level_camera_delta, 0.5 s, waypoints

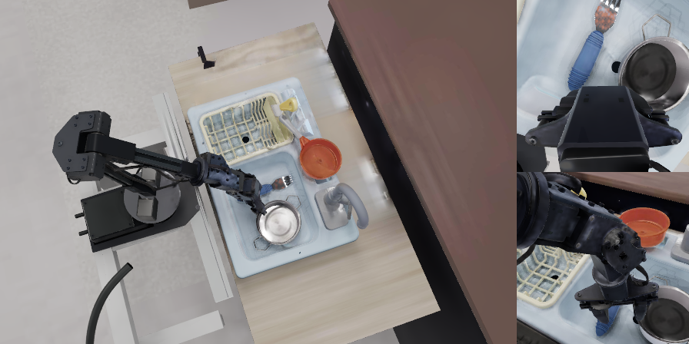R -15 947 208, 18 98 -2, 73 -15 -67, 36. Camera 1036, 0 96 28, 100 0 0

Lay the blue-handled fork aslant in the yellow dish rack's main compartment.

R491504527519552504501
